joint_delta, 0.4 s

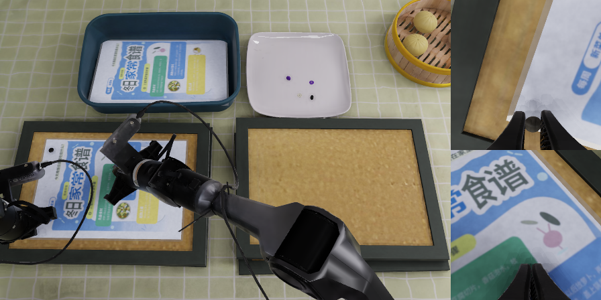R joints 56 135 -102 -4 18 4, 332 216 41, 38 58 -72, 84 -55 0, 0. L joints 18 75 -35 -1 47 1, 198 367 57, 10 4 -99, 31 -95 -1, 9. Camera 3 -7 866, 41 1 -91, 2 -100 0

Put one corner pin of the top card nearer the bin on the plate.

R500503482509531490500 L467524419502519510491
